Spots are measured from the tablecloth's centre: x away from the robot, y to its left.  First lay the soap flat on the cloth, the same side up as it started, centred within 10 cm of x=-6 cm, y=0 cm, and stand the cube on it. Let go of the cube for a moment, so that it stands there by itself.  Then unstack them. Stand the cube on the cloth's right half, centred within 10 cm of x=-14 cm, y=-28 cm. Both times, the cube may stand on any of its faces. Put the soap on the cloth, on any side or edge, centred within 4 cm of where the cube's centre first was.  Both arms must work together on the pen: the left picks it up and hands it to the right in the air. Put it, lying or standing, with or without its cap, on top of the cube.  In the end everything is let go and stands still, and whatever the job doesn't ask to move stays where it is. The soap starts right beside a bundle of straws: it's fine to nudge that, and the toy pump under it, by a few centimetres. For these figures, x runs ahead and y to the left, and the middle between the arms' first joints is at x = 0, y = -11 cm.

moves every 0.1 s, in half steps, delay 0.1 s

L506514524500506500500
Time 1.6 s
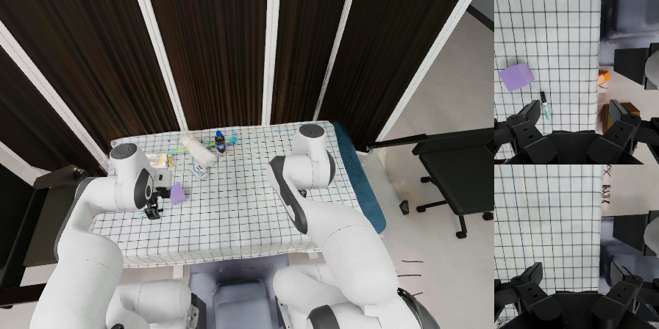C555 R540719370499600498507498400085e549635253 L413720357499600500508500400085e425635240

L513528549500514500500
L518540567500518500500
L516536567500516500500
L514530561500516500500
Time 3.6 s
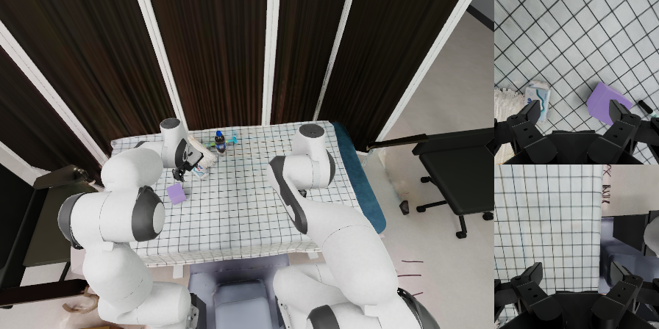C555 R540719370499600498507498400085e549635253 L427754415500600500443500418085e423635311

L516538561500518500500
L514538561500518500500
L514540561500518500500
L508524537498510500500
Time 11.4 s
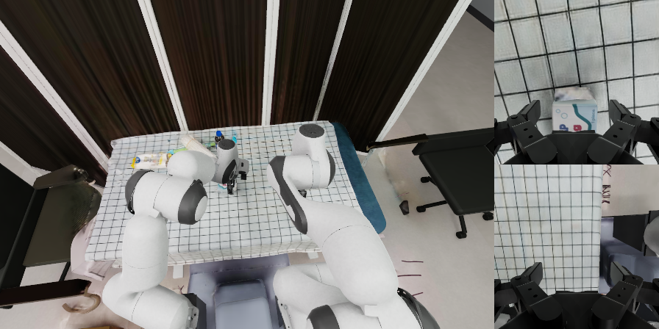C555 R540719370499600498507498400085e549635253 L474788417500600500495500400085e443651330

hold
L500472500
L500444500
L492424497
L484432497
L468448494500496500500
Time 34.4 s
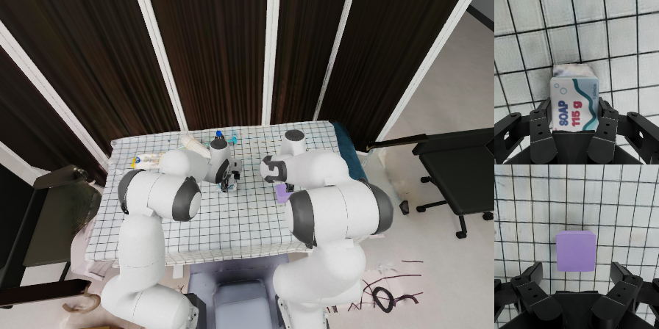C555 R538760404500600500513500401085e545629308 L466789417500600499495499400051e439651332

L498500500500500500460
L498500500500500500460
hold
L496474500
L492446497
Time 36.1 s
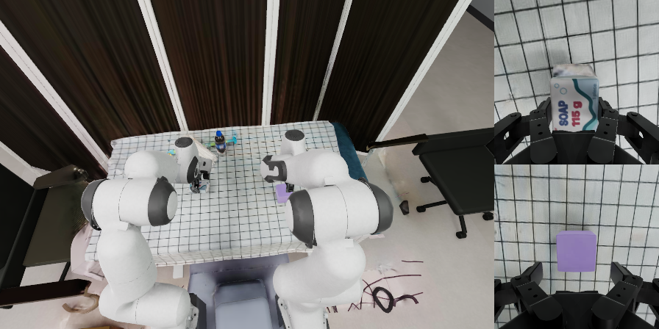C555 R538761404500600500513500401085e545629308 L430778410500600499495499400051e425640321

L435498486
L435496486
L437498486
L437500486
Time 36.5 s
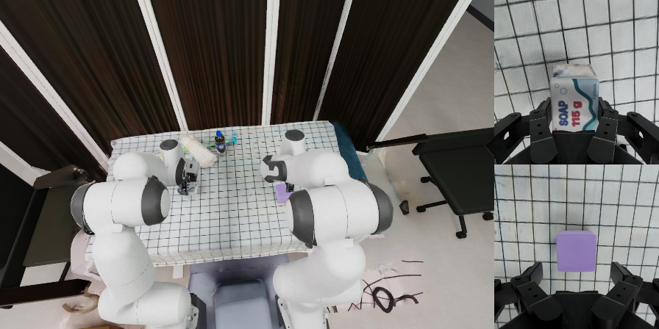C555 R538761404500600500513500401085e545629308 L416778408500600499495499400051e421640320

L445514488
L457522491
L472524494
L486524497
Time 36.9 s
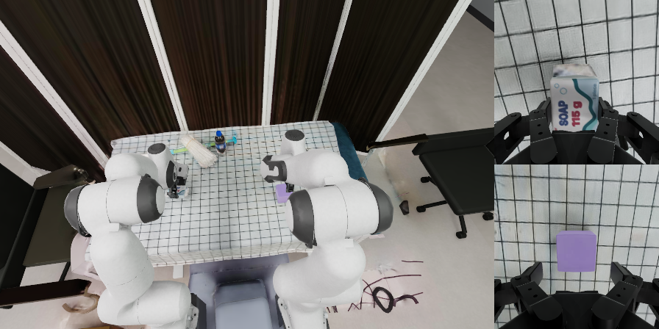C555 R538761404500600500513500401085e545629308 L407781406500600499495499400051e419640320

L494520500
L498522500
L500518502
L500514502
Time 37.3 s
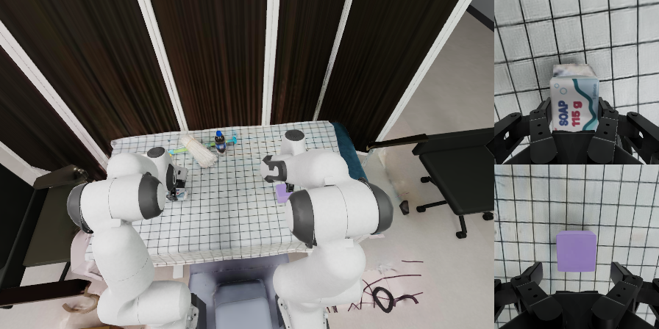C555 R538761404500600500513500401085e545629308 L406785405500600499495499400051e418642323

L498512502
L498514502
L500510502
L502504502
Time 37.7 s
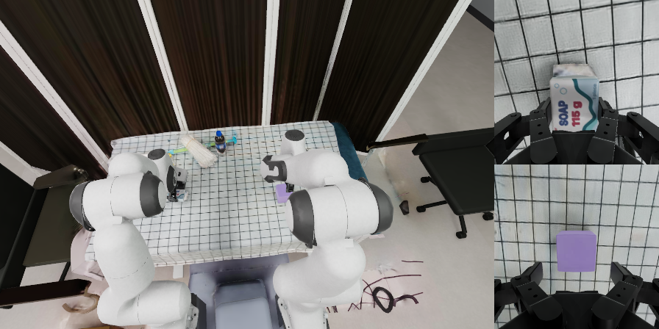C555 R538761404500600500513500401085e545629308 L405788405500600499495499400051e418643325

L502502502
L500500502502500500534
L500500502502500500534
L500498500500500500534
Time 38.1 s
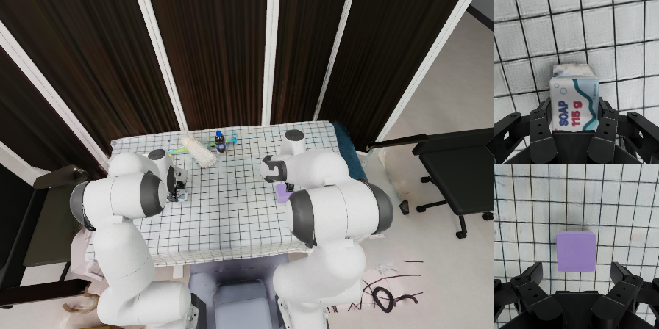C555 R538761404500600500513500401085e545629308 L405788405500600499495499400055e418643325

L500498498500500500527
L500498500500500500519
L500498500500500500511
hold
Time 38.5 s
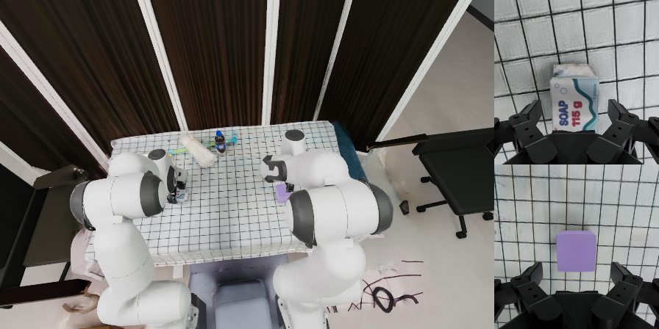C555 R538761404500600500513500401085e545629308 L405788405500600499495499400085e418643325

hold
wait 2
L500470500
L500442500
L491426491500498494500
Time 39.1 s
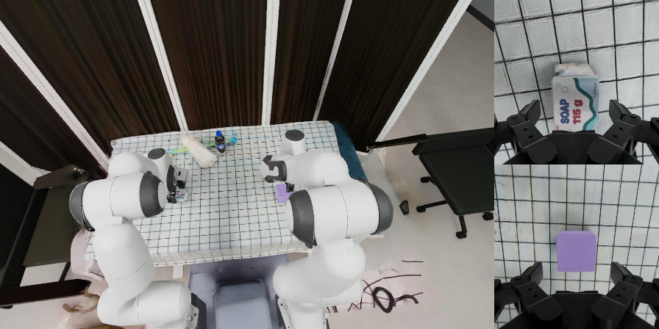C555 R538761404500600500513500401085e545629308 L405785406500600500495500400085e418642323

L483434485501494488500
L464458475501492482500
L456468471501492478500
L448486466502492476489
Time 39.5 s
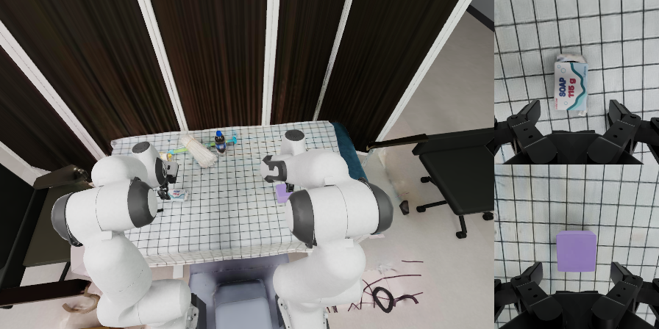C555 R538761404500600500513500401085e545629308 L400773403509600500500500400085e415637314

L448496466504490476489
L448504466503490478483
L448502466504490476491
L446500466502490476483
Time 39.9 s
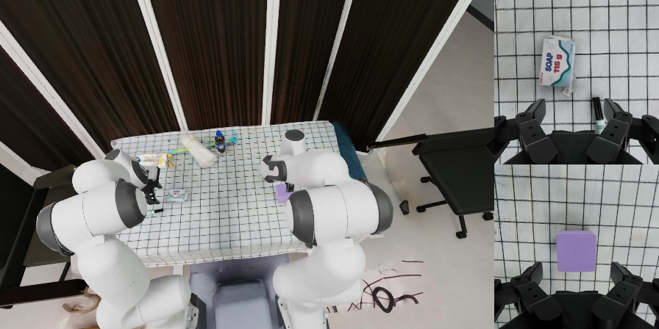C555 R538761404500600500513500401085e545629308 L389772395525597503508501400069e410636311

L444502468502490476491
L450506473501492480483
L459508479503492484491
L467506484503494488492
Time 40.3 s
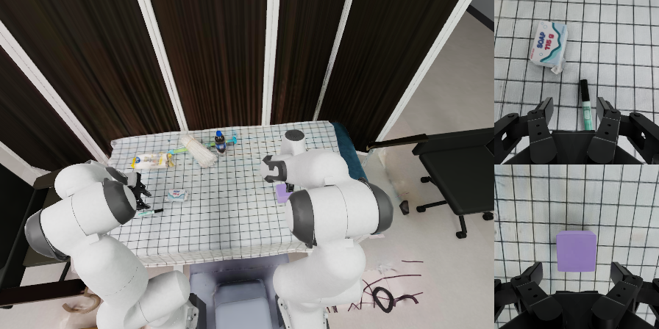C555 R538761404500600500513500401085e545629308 L378772389539592506515500401051e404637311

L484504493501498492500
L486506493500498494500
L486506495500498494500
L481508489500498494500
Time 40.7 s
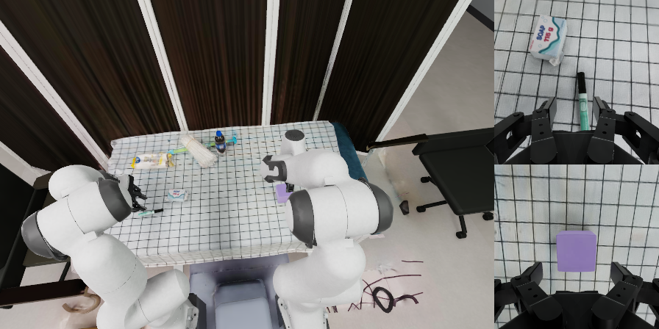C555 R538761404500600500513500401085e545629308 L373773386544589508518500402047e401638311

L483506491500498494500
L488506497
L490506495502498496500
L486506493500498496500
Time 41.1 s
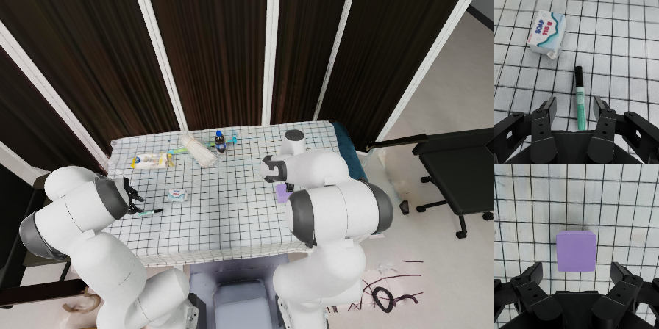C555 R538761404500600500513500401085e545629308 L371774385547588509519500402047e399639312

L486504493500498494500
L492502497
hold
hold
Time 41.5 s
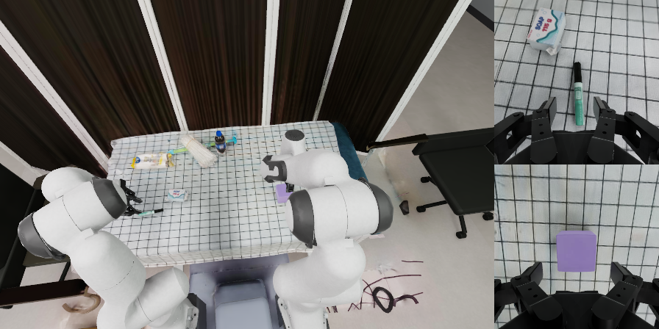C555 R538761404500600500513500401085e545629308 L369775383549587510520499402047e397640313

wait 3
L500524496500496502500
L501540492500494502500
L503548490500494500500
L502534498
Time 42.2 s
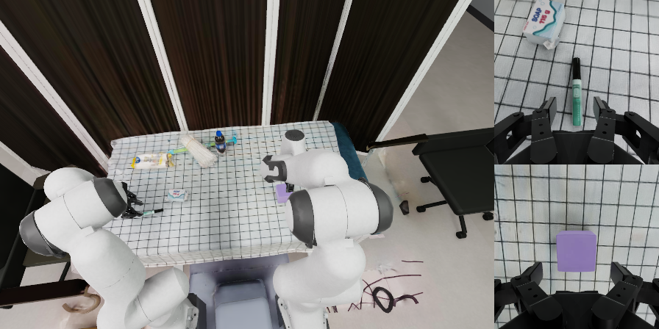C555 R538761404500600500513500401085e545629308 L369781382548587511523499403047e396641315

L498522502
L498518502
L500516502
L500514502
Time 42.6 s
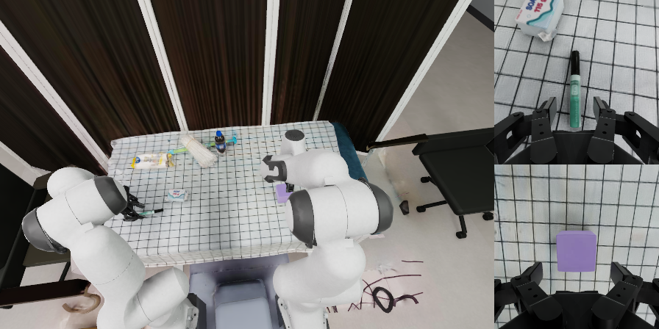C555 R538761404500600500513500401085e545629308 L369786382549587511524499403047e395643317

L500514504
L500516502
L500512502
L500504502
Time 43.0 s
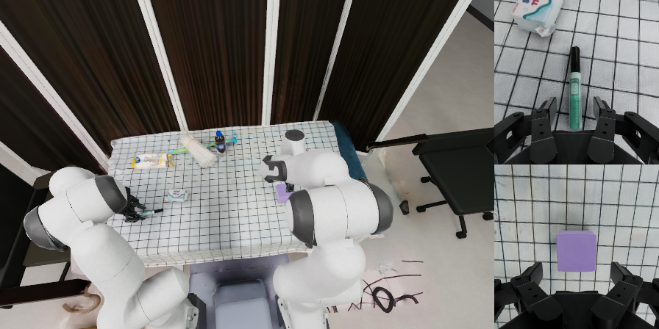C555 R538761404500600500513500401085e545629308 L369789382549587511524499403047e394645319

hold
L500500504500500500460
L500500502500500500460
L500502502500500500460
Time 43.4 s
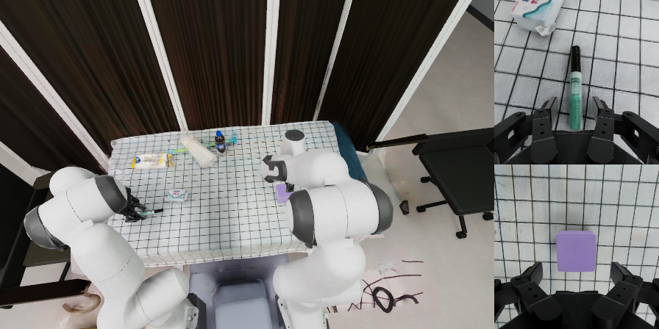C555 R538761404500600500513500401085e545629308 L369788382549587511524499403040e394645319

L500502500500500500465
L500502500500500500473
L500500502500500500482
L500500502500500500485
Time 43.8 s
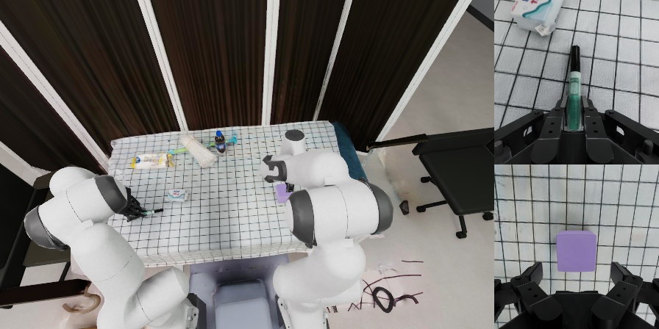C555 R538761404500600500513500401085e545629308 L369789382549587511524499403015e394644318

L500500500500500500485
L500472500500500500485
L500442500
L508420499
L514424497
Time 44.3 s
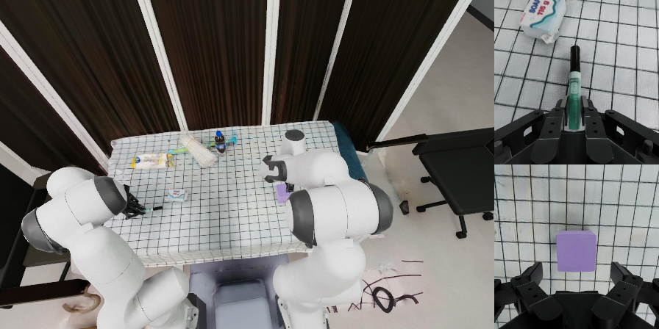C555 R538761404500600500513500401085e545629308 L369781383549587512524500403015e396642316

L534446500
L548454503
L562468504500502500490
L566478504
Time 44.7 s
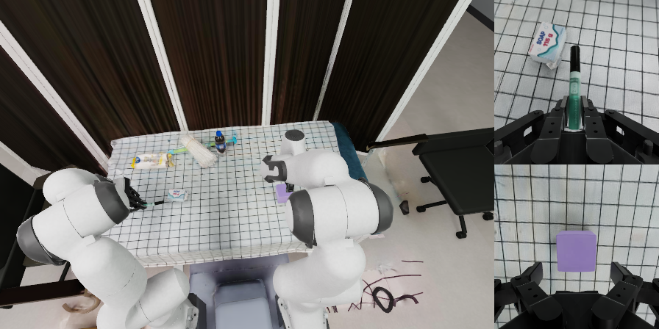C555 R538761404500600500513500401085e545629308 L377770384549586511523500403015e402636308

L566490506500502502490
L568492509
R474496496500500506500 L570490509500502500490
R446492492497500512500 L568490507
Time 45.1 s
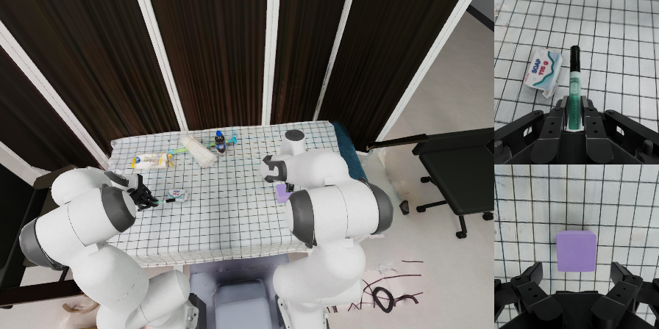C555 R537761404499600500513500401085e544629308 L393767385549587510521500402015e408633304

R429488489497498516491 L568492507500502500490
R435486490497500516491 L568490509
R441488490499500516489 L570490509498502502490
R439488490499500516500 L568490509
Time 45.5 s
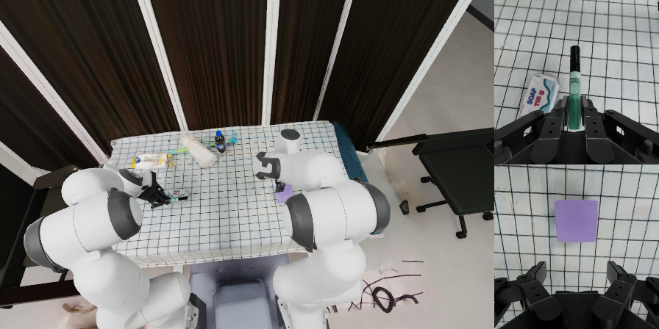C555 R523759402488599498513500401074e543629307 L407765387549587509519500402015e413631301

R432486491499500518493 L568490507500502500490
R434486492497500518500 L568490507
R438488492497500518492 L568492507500502500490
R436490492497500518495 L568492509
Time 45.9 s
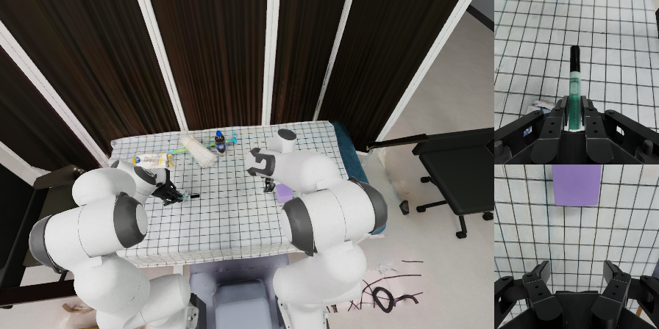C555 R511756401477597497513500401067e542629306 L419764389549586508517500402015e416630300

R434490492499500518492 L569492511500502500490
R436490492499500516495 L568492509500502500490
R436490492499500516492 L568494507500502502490
R436490492497500518495 L568496509
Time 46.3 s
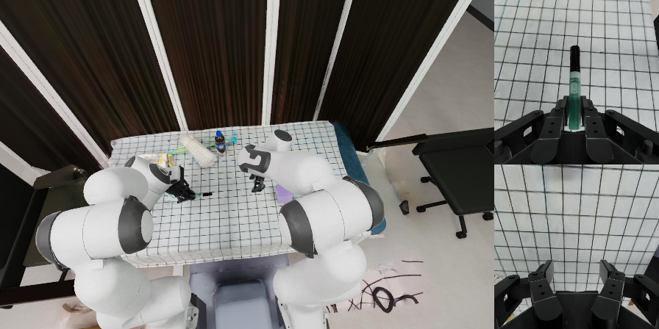C555 R498754399466594496513500401057e540629306 L433762391550587507515499401015e419630299

R436490494497500518493 L568498509500502500490
R438490494497500516500 L568500509
R462494495499500508500 L538500507
R466494496500500506496 L536500508
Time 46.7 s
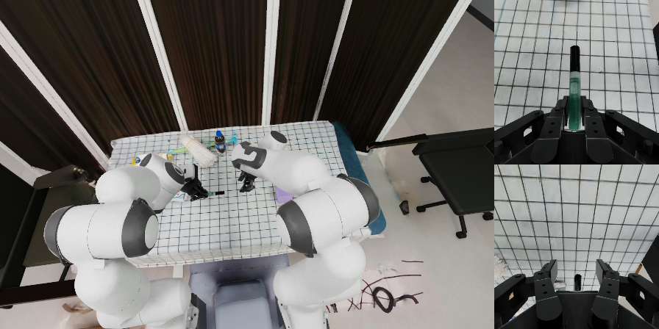C555 R485752397455589494513500401049e539629307 L447762392550587506514499401015e422630300

R468494496499500508500 L536500506
R458494495499500510500 L548500507
R476498496 L528502506
R494500502 L516500505
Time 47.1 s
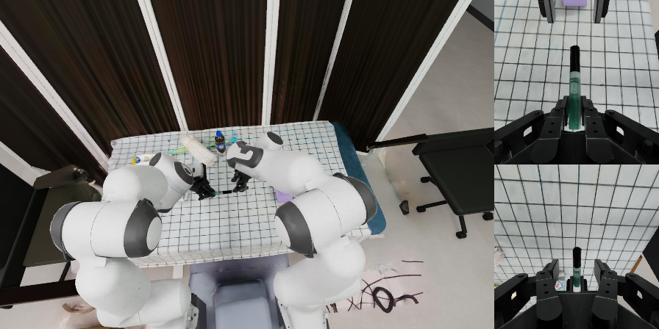C555 R479751396451587493513500401045e538630308 L455762393549587506514499401015e424631301

L516498505
L526500504
L520500503
L514502503
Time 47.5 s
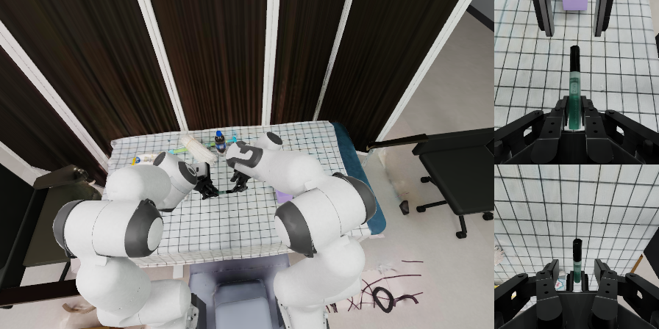C555 R478751396450587493513500401045e538630308 L458762394550587506514499401015e424631302

L514500505
L516500503
L516500503
L510500503
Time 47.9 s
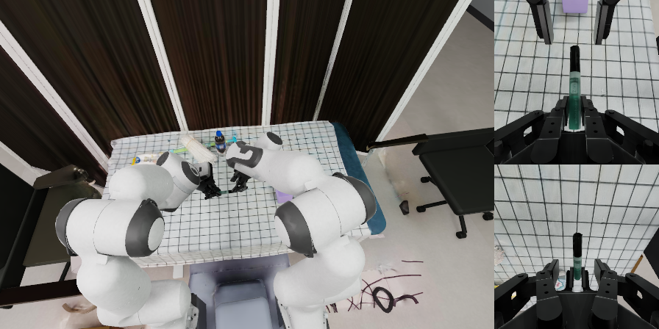C555 R478751396450587494513500401045e538630308 L461762394550587506514499401015e425631302

L504500502
hold
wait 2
R492518497
R484532497
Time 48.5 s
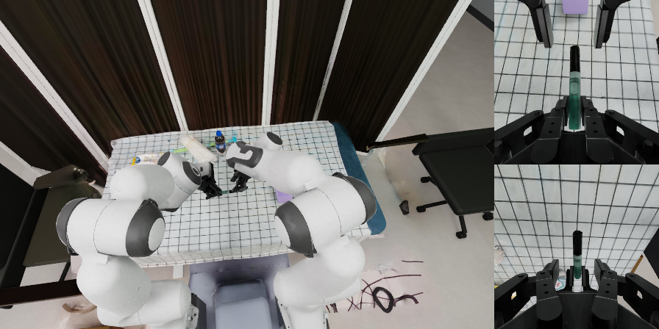C555 R478751396450587494513500401045e538630309 L462762394549587506514499401015e425631302

R478536497
R482526499
R488514501
R490514499
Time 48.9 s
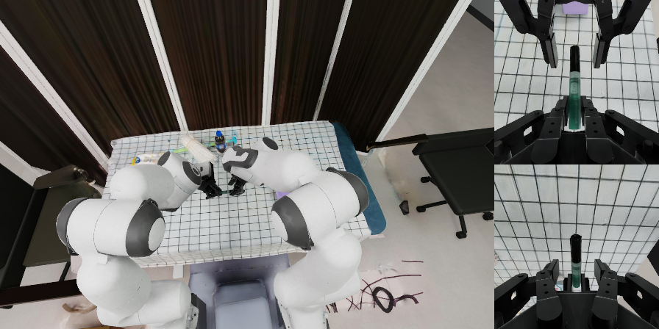C555 R475758396451587493513500401045e536631313 L462762394549587506514499401015e425631302

R490514499
R490512499
R490510501
R490510501
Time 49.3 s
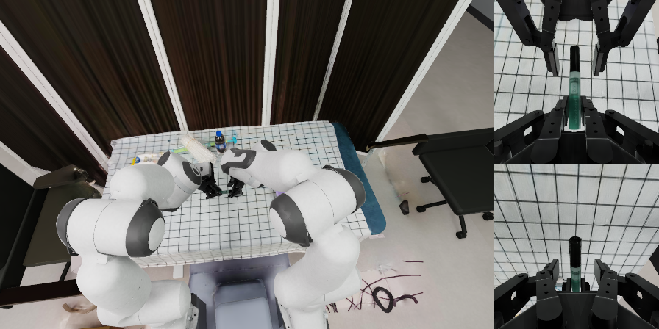C555 R474760395451587493513500401045e535632315 L462762394549587506514499401015e425631302

R492506501
R496502500
R498498500500500500460
R498500500500500500460
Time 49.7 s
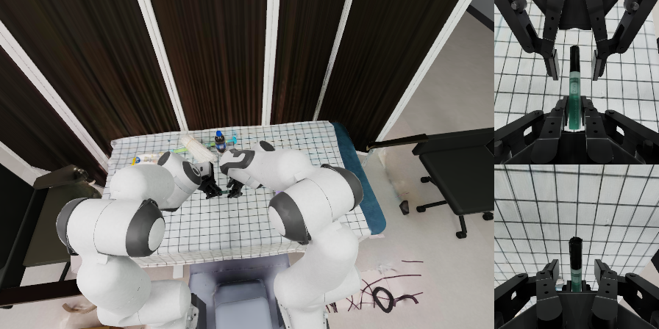C555 R473762395451587493513500401044e535633316 L462762394549587506514499401015e425631302

R498500500500500500460
R498500502500500500467
R498500500500500500476
R498500500500500500485
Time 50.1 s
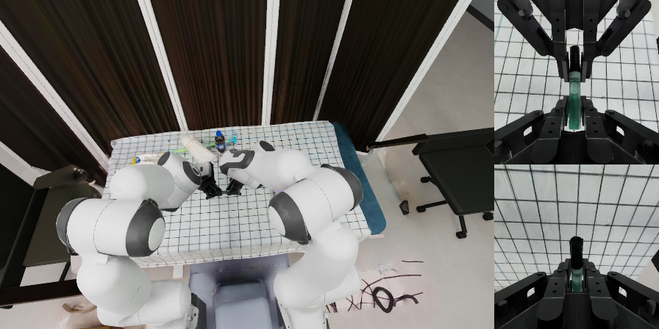C555 R472762395451587494513500401015e535633316 L462762394550587506514499401015e425631302

R498500500500500500485
R498500500500500500485
L500498500500502500535
L500498500500502500535
L500498500500502500535
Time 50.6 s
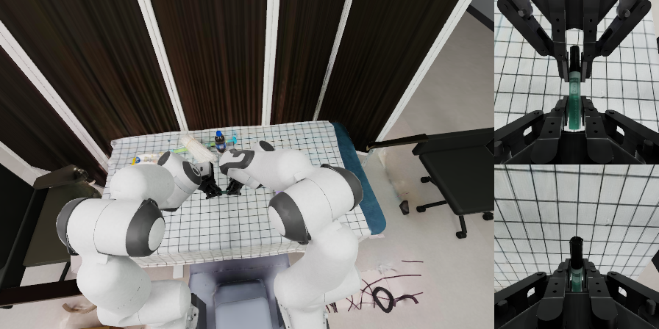C555 R472762395451587494513500401015e535633316 L462762394549587506514499401020e425631302

L498498498500500500526
L484476495500500500523
L468450494500500500515
R528498504 L453438489500500500511
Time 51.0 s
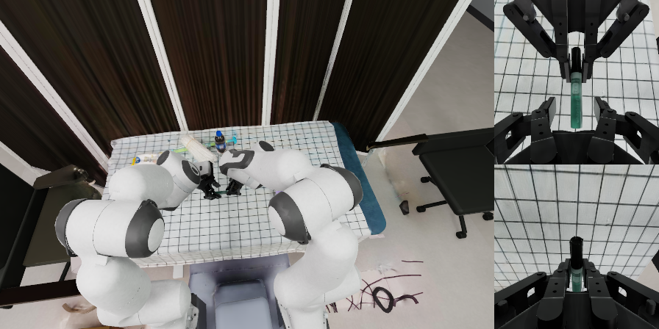C555 R472762395451587494513500401015e535633316 L460759395549587507513500401052e425631300

R556498506 L449448487
R576498507 L447466486498500500507
R570498505 L443470488
R562498504 L435472488500502500509
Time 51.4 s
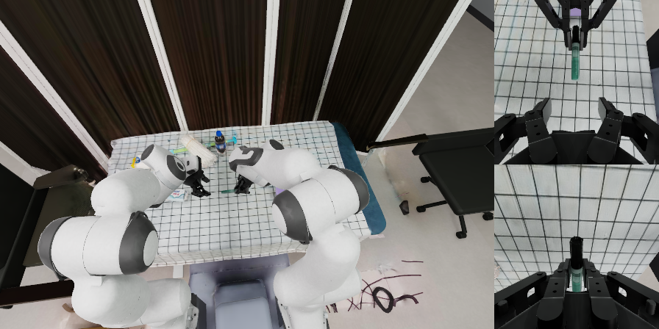C555 R485762397451587494512500401015e538632315 L448748393549587507514500401063e423628291

R564498504 L435476488500502500505
R568498507 L435482486498500500508
R566498506 L435486486
R566500506 L435484488500502500507
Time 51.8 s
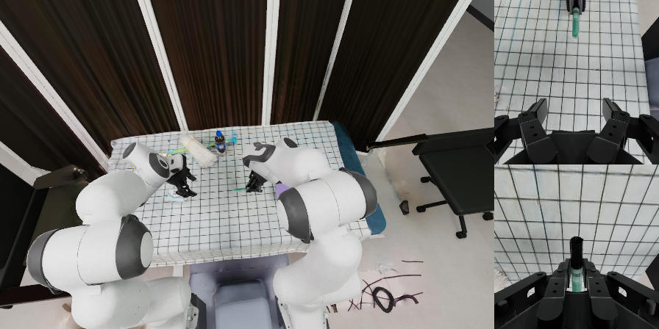C555 R498762399451587494512500401015e541631314 L434744391549587507514500401072e422627287

R566498504 L435484490500502500505
R566498504 L435482490500502498508
R564496504 L435484488500502498505
R564498506 L435484488500500500507
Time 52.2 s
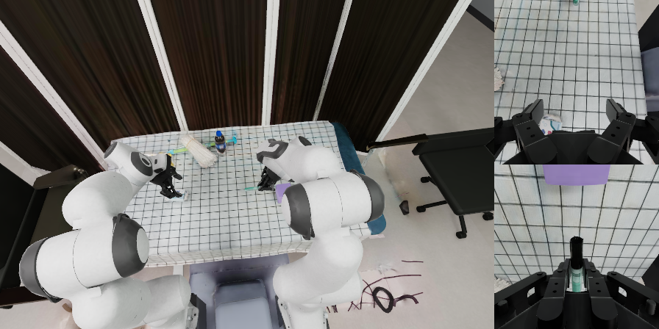C555 R512762401451587494512500401015e544631315 L420741389549587507514500401081e420627285

R566496508 L437484488
R566498508 L464488492
R564500508 L490496495
R564502508 L508502499
